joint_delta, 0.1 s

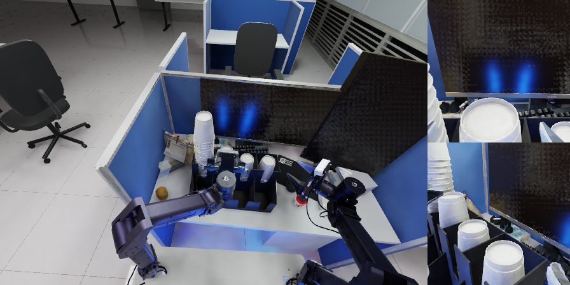R joints -18 69 38 30 -67 -2, 337 -247 290, 65 76 -1, 76 -65 -2, 88. L joints -54 94 60 34 -51 1, 380 29 293, 100 -3 -1, -3 -100 0, 78. Camera -83 69 869, 68 3 -74, 7 -100 3

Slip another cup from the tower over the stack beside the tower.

L470406508382462498501
